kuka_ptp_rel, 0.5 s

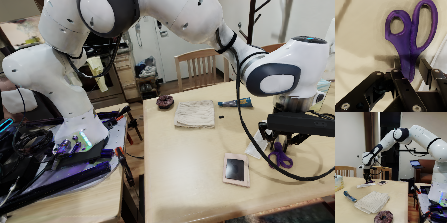R joints -29 55 10 -80 -11 135 -71, 671 -259 13, 0 1 -100, -83 55 1, 33. Camera 304 -603 471, 6 84 -53, 97 -17 -17

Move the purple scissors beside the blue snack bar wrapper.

PTP_REL {A1 -0.22, A2 -0.07, A3 0.19, A4 -0.09, A5 0.08, A6 0.10, A7 -0.36}
GRIP(0.0)
